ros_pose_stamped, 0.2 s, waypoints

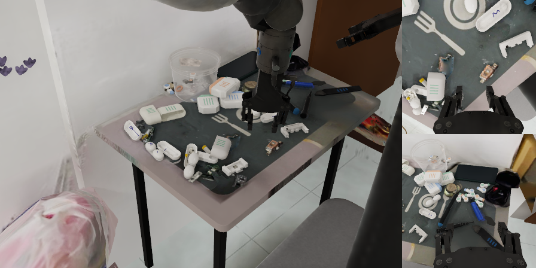R 254 -219 162, 79 14 -59, 16 -99 -2, 72. L 273 51 62, 8 -4 -100, -80 -60 -4, 40. Camera -119 650 579, 54 -58 -61, -73 -68 0
right_pose: {position: {x: 0.2545, y: -0.2189, z: 0.1618}, orientation: {x: -0.890, y: -0.067, z: -0.449, w: 0.045}}
right_gripper: {position: 0.0724}
left_pose: {position: {x: 0.2725, y: 0.0513, z: 0.0625}, orientation: {x: 0.892, y: -0.449, z: 0.048, w: 0.001}}
left_gripper: {position: 0.0401}

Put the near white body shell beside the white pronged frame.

right_gripper: {position: 0.0718}
left_pose: {position: {x: 0.2806, y: 0.0605, z: 0.0625}, orientation: {x: 0.944, y: -0.325, z: 0.061, w: -0.005}}
left_gripper: {position: 0.0483}
